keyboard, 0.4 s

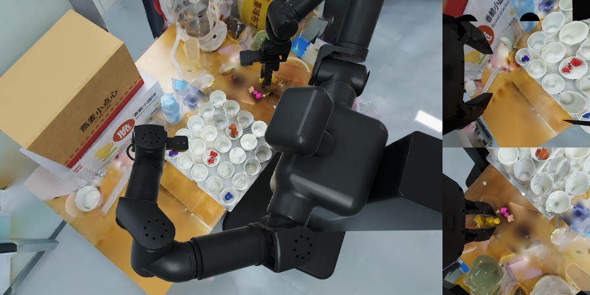R 189 1117 634, 0 100 0, -11 0 99, 32. L -264 1030 244, -31 95 -3, 11 0 -99, 108. Camera 1184, 0 96 28, 100 0 0

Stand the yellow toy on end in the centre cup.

R> a14 r36 s22 k6 q8 j8 x32
